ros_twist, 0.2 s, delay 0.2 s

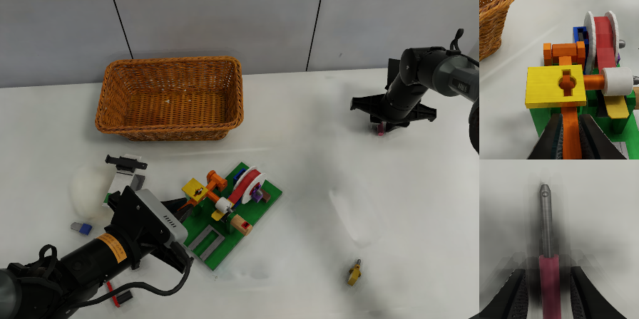R 468 -336 16, 19 -5 -98, -27 -96 -1, 25. L 256 86 120, 62 -63 -46, -72 -70 -1, 10. Camera -1 15 684, 52 -4 -85, -9 -100 0

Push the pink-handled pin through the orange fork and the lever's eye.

right_twist: {linear: {x: -0.001, y: 0.000, z: -0.003}, angular: {x: 0.00, y: 0.00, z: 0.00}}
right_gripper: {position: 0.000}
left_twist: {linear: {x: 0.000, y: 0.000, z: 0.000}, angular: {x: 0.00, y: 0.00, z: 0.00}}
left_gripper: {position: 0.000}
